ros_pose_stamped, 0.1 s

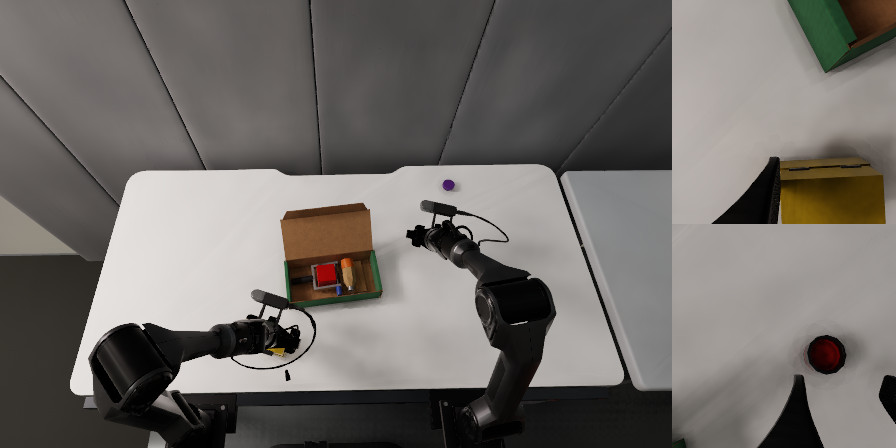R 442 -258 76, 49 -12 -87, -24 -97 0, 57. L 200 140 49, 30 -10 -95, -30 -95 1, 80. Camera -46 5 1025, 49 -1 -87, 0 -100 1
right_pose: {position: {x: 0.4416, y: -0.2577, z: 0.0761}, orientation: {x: 0.959, y: -0.116, z: 0.257, w: 0.030}}
right_gripper: {position: 0.0566}
left_pose: {position: {x: 0.2002, y: 0.1399, z: 0.0487}, orientation: {x: 0.975, y: -0.151, z: 0.159, w: 0.027}}
left_gripper: {position: 0.0800}

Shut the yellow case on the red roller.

right_pose: {position: {x: 0.4416, y: -0.2577, z: 0.0762}, orientation: {x: 0.959, y: -0.116, z: 0.257, w: 0.029}}
right_gripper: {position: 0.0578}
left_pose: {position: {x: 0.2041, y: 0.1412, z: 0.0489}, orientation: {x: 0.983, y: -0.148, z: 0.111, w: 0.018}}
left_gripper: {position: 0.0793}
